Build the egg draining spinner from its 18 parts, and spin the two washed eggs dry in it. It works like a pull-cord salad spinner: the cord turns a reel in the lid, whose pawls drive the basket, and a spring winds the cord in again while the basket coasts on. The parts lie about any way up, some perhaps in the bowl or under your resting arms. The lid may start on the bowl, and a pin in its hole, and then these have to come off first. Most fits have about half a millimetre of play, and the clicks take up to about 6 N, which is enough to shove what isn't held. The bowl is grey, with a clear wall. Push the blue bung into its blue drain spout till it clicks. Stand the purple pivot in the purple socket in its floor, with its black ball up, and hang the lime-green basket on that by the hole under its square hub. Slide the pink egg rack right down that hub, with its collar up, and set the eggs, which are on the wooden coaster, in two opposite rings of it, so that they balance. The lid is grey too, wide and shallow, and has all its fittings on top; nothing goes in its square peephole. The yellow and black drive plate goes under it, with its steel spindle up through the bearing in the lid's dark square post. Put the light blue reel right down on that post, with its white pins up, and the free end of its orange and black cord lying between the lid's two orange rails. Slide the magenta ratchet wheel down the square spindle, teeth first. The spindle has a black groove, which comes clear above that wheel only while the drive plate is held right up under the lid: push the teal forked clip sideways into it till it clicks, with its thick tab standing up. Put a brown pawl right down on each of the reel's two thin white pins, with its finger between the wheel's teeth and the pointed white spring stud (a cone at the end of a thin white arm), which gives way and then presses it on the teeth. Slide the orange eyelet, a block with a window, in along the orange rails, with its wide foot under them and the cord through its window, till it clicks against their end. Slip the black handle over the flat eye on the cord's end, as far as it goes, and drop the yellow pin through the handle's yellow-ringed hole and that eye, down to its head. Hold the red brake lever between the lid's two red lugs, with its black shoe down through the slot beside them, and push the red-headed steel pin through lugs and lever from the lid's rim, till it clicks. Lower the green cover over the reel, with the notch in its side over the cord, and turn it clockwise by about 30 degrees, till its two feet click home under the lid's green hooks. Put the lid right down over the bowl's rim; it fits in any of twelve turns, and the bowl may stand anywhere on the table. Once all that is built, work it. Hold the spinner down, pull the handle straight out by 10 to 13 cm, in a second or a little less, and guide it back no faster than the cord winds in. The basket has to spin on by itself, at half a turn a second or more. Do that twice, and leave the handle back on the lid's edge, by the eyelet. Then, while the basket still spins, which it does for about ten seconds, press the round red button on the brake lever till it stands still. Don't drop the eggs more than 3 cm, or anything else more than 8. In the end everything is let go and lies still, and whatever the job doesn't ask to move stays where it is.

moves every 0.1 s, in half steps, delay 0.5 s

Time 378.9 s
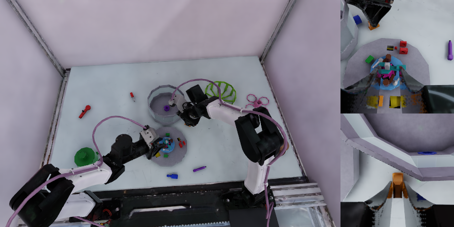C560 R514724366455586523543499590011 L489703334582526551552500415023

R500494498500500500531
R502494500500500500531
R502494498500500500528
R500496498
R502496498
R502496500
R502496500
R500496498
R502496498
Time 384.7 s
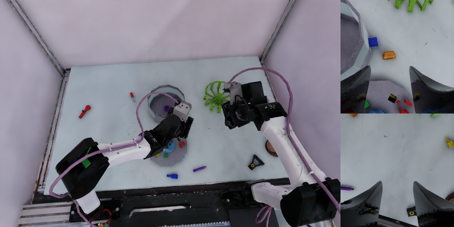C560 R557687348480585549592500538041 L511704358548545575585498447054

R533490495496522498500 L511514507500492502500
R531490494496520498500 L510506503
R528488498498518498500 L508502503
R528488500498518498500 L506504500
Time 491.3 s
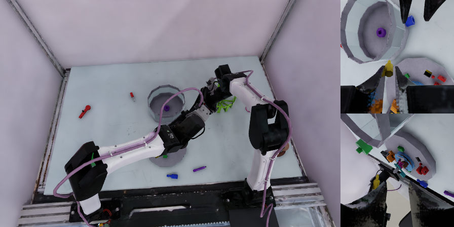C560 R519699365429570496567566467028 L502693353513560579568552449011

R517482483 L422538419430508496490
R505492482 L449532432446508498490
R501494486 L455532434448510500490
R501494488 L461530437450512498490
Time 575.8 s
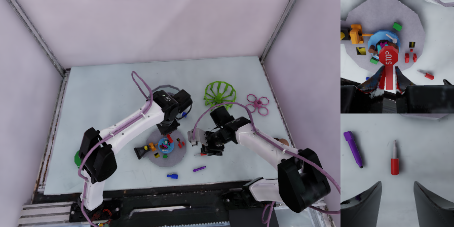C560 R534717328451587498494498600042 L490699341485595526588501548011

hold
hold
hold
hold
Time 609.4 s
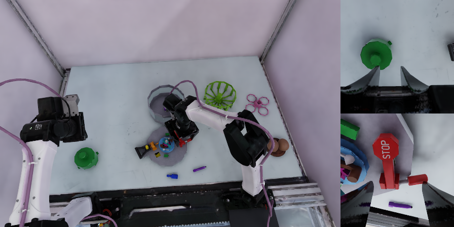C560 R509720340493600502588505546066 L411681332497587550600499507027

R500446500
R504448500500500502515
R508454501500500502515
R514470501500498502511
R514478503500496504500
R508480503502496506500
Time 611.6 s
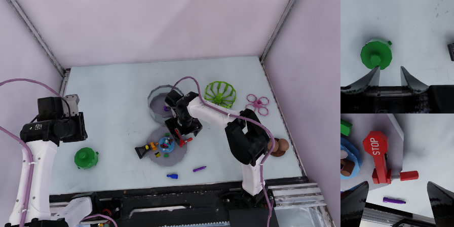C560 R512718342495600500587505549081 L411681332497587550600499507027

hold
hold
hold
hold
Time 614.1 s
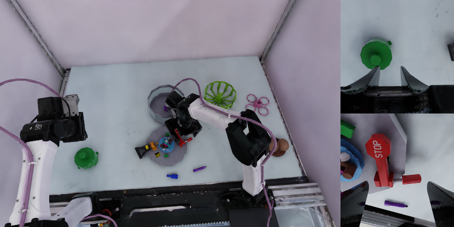C560 R511719342492600501587507548081 L411681332497587550600499507027

R498496500498498500463
R498496500498498500473
R506498504
R508500505
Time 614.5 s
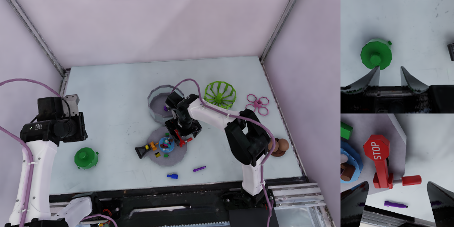C560 R511720342492600501588507548081 L411681332497587550600499507027

R508500505
R508500505
R508500505
R508500505
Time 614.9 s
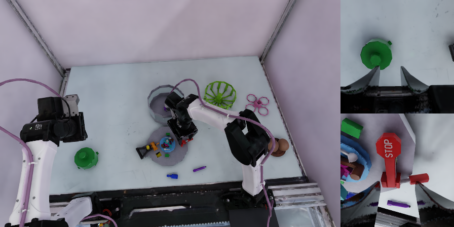C560 R510720341490600499587509548046 L411681332497587550600499507027

R506500504
R506500502
R504500502
R504500502
R504500502
R504500502
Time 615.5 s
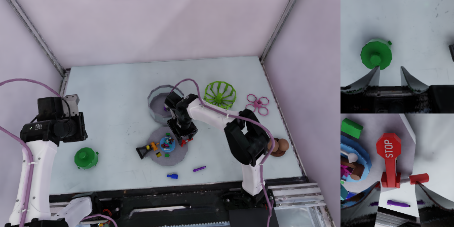C560 R510719341491600499587509548046 L411681332497587550600499507027

hold
R502500500502500498522
R502500500502500498522
R500500500500500500516
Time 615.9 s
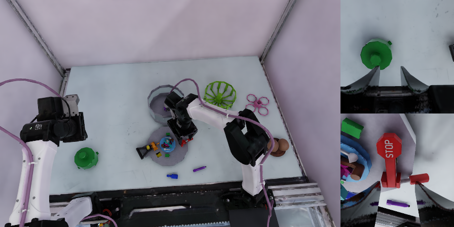C560 R510719341491600499587509549046 L411681332497587550600499507027

R494498496
R493496493498502506500
R491496493498502506500
R491496493498502506500
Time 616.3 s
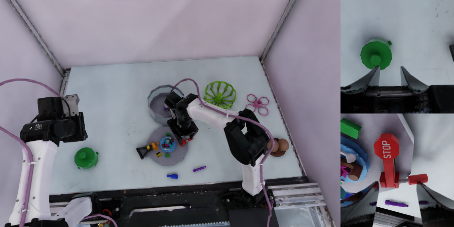C560 R511720341493600500587506549058 L411681332497587550600499507027

R492496495498502506500
R494496496
R494496498
R496498498
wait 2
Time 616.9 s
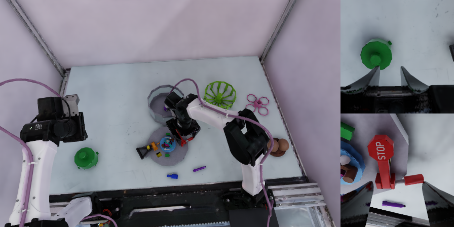C560 R511720342494600501587504550067 L411681332497587550600499507027

hold
R500496502
R498496504
R498496504
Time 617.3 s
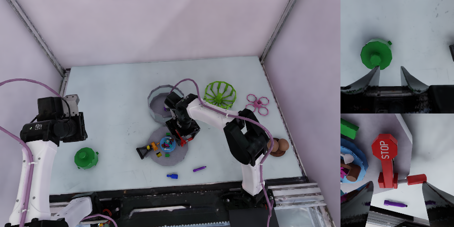C560 R511720341493600500587506549067 L411681332497587550600499507027

R498484504
R498474504
R498456504
R500440502
R504446506502498500515
R507458511502498500515
R511480507500498500511
R512496505
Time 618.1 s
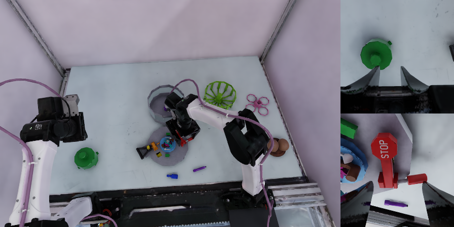C560 R511720341493600499587506549067 L411681332497587550600499507027

R509502507
R508508505500494498500
R506510502500494498500
R506510502500494498500
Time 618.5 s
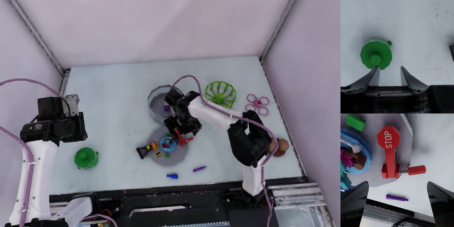C560 R511715341492600501587507549081 L411681332497587550600499507027

R504508502
R504504502
R504504502
R504504502
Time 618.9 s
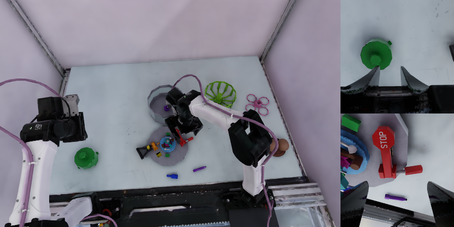C560 R512715342492600501588507548081 L411681332497587550600499507027

R504504502
R502504502
R502504500
R502504500
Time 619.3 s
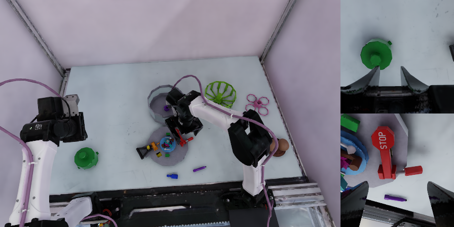C560 R512715342492600501587507548081 L411681332497587550600499507027

hold
hold
hold
hold
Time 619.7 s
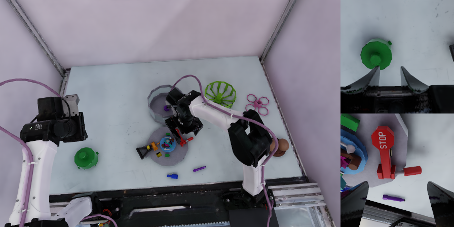C560 R512715342492600501586507550081 L411681332497587550600499507027

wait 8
R500506500
R500508502
R500514502
R500516502502500500500
R500516504
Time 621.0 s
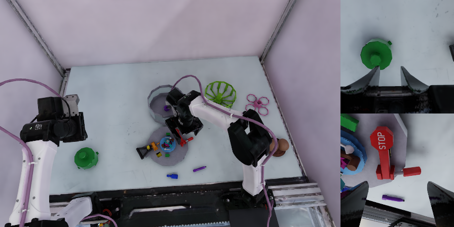C560 R512716342492600500586506550081 L411681332497587550600499507027

R500516506
R498510506
R500506506
R500502504
hold
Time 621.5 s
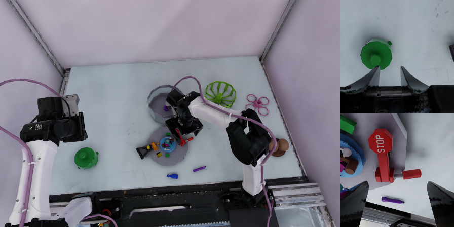C560 R512718342493600500586506550081 L411681332497587550600499507027

hold
R502500504502498498463
R502500502502498498463
R502500502502498498473
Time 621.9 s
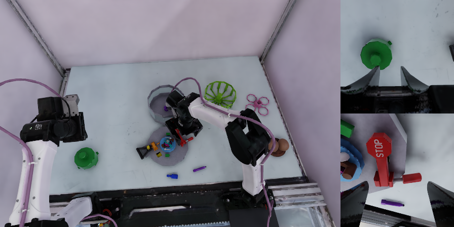C560 R512719342492600500586506550081 L411681332497587550600499507027

R507502507504498494500
R507502507504498494500
R507502507504498494500
R507502507504498494500
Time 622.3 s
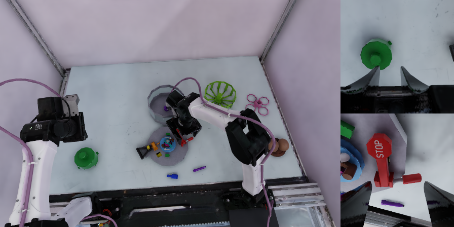C560 R512719342491600500586507550059 L411681332497587550600499507027

R507502507504498494500
R507502507504498494500
R507502507504500494500
R507502507504500494522
R507502507504498494522
R506502504502500496517
R494502500
R492502497
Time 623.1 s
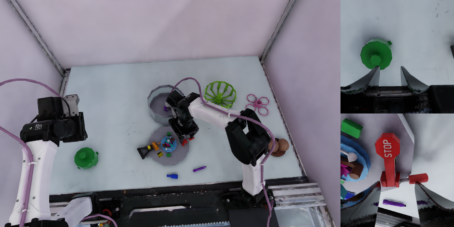C560 R511719342490600499586509550045 L411681332497587550600499507027

R492502497
R492502497
R492502497
R492502497
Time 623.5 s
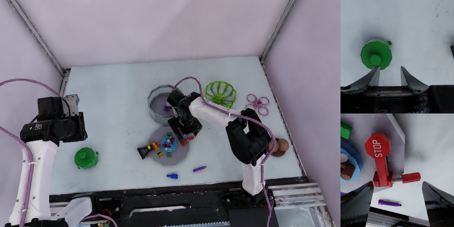C560 R513719343494600501586505550067 L411681332497587550600499507027

R492502497
R492490497
R494480498
R500462498500498504500
R504444498500494506500
R524448500503480514500
R538450501504466522500
R554458502506458531500
R556466501505450537500
R530474502507446541493
R506480500507440543493
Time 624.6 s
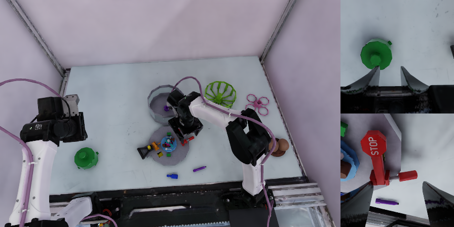C560 R515718344496600502585502553067 L411681332497587550600499507027

R484480501508440545486
R476478500508440545490
R472474498508440547484
R472472498508440547490
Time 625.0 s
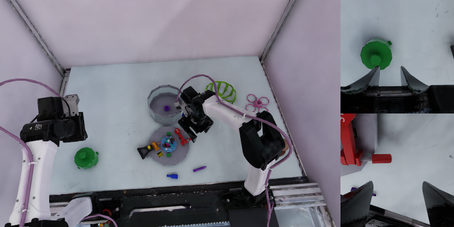C560 R528716345491600502575505565067 L411681332497587550600499507027

R474472498508442547486 L525514508496492498490
R472474496508444545492 L551526514492484495490
R471472492507456541494 L553528514493482493491
R469472491505460539500 L557538519489474493487
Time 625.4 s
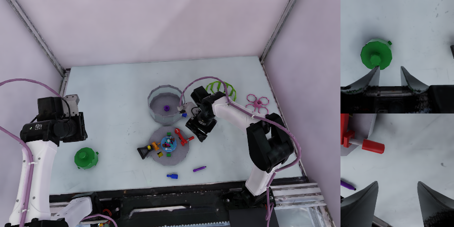C560 R532717346480598500555511583051 L411681332497587550600499507027

R469470491505464539500 L555544520489464493487
R471470492505462539500 L568550524487462493492
R471470488501472534500 L549538518491468493500
R471472484499472534500 L545536520493464493496
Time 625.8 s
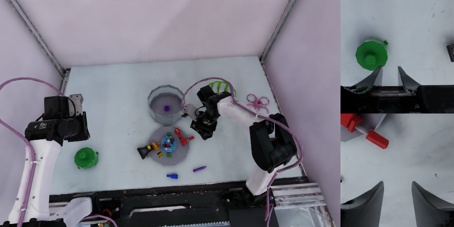C560 R533718347470595495532514594036 L416682333497587549600499507019

R472474480497470534500 L548532522493462493500
R474476478497466534500 L568540526491460493500
R476476478494474530500 L552530522492468495500
R474478476493472532500 L552526524495466494500
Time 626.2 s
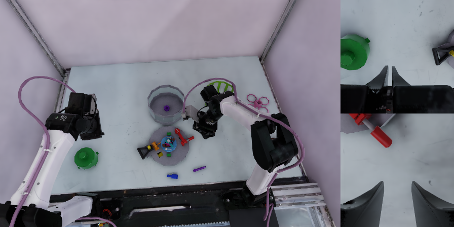C560 R533718348463593493514513598036 L426687335496591541599497517002

R474480476491472531500 L552524526496464494500
R474480476491468533500 L570530532493462493500
R472480478490476529500 L552528522492470495500
R465478481491474531500 L553530520492468495500
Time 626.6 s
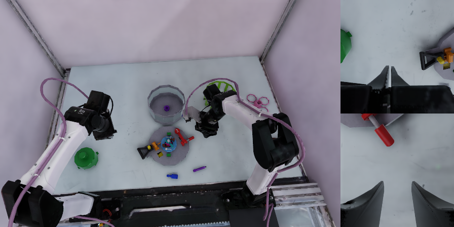C560 R533718349458590491500510599036 L436694337494594534595496529000

R461474487495472534500 L553528518492466495500
R459472489495470536500 L570532524490464495500
R463472487493478532500 L553530516490472497500
R453472484493476532500 L549532510488470497500
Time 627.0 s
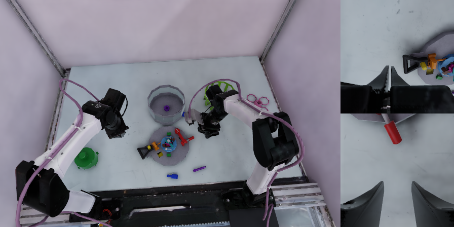C560 R534719348455588484484510598036 L447699340493596528590495543000

R441470483493474534500 L552532508486468495500
R431470482493470536500 L569534514485466493500
R439470483491478531500 L554532504484474495500
R436470477491476531500 L554536498482472495500
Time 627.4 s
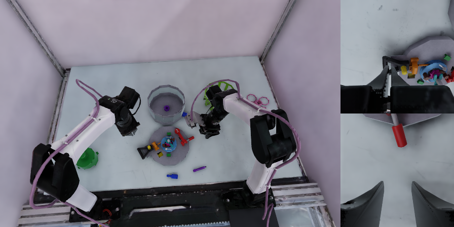C560 R533719348453586480472507596036 L455703344492597524585493553000

R436468475491476531500 L550530496482470497500
R434468477491476531500 L558528503482470495500
R438470475490480529500 L550530498482476497500
R448468476488488527500 L533532491482480499500
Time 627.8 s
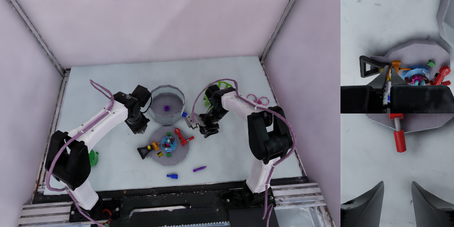C560 R531720349451584475460504592036 L464707347492598520577493563000

R456468476486494523500 L523528488484482499500
R462466477486498521500 L517526487486484499500
R462466479486500521500 L515524487488488501500
R464468479486502519500 L509518487490492501500
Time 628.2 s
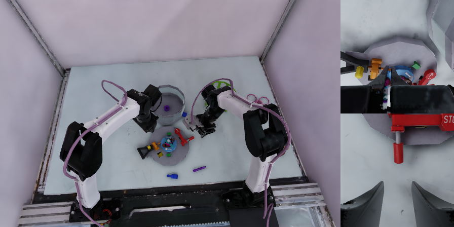C560 R527720349450581470449500586036 L474712350494599515569494572000

R464468479486502519500 L505518488490494501500
R465470481488502519500 L499520486492496503500
R471476482489502515500 L497524488492496503500
R479482486491504513500 L495528488492498503500
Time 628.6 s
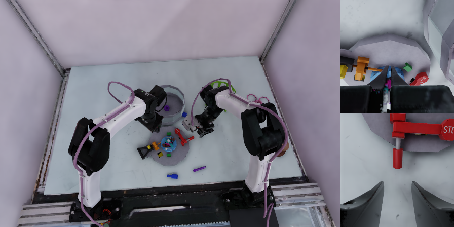C560 R525720349450580468445499583036 L478715351495599511564495577000

R487486493495504510500 L495528488492498503500
R490492499498502506500 L495526486492498503500
R496494502 L493524483492498503500
R500496502 L493522483492498503500
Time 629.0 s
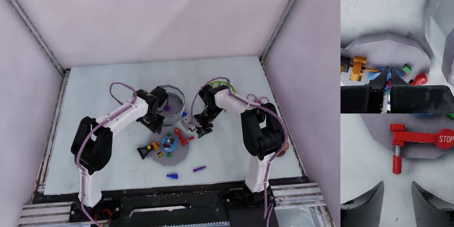C560 R523718347447578465445499583036 L480717350495599509562496579000

L491520481492498503500
L491520481492500503500
L493518483492500503500
L497512490494500504500
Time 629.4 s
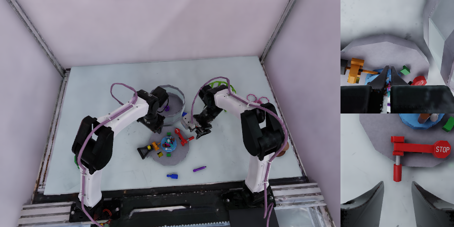C560 R520717346443574463445499584036 L480718351495599509561495579000

L498504494
L498498496
L500494498
L500494500
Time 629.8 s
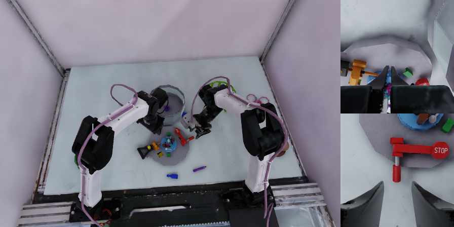C560 R520716346443573463445499584036 L479720350495600508561497579000

L500494500
L500494502
L500494502
L500494504
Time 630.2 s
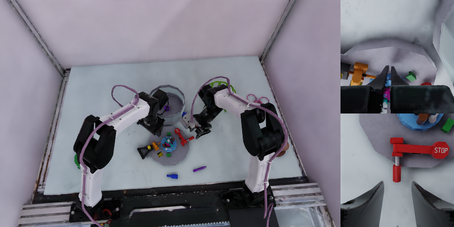C560 R520716346443573463445499584036 L479721349494600506561499579000

L502494504
L502496504
hold
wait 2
R496510498500502502500 L496506504
